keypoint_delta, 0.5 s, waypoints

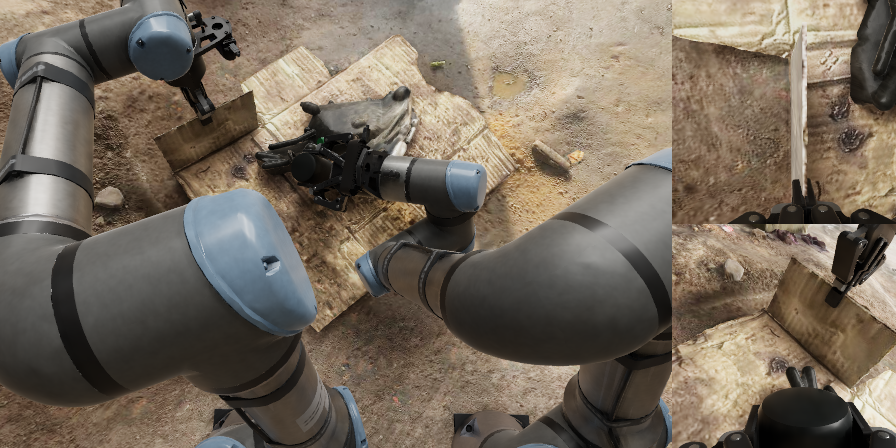R -61 752 325, -86 43 29, 18 -28 94, 59. L -257 745 427, 2 98 -20, 57 -18 -80, 3. Camera 924, -1 96 28, 100 1 0

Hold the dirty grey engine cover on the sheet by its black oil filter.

R519501501507488538492510462 L519499500498502502503500495
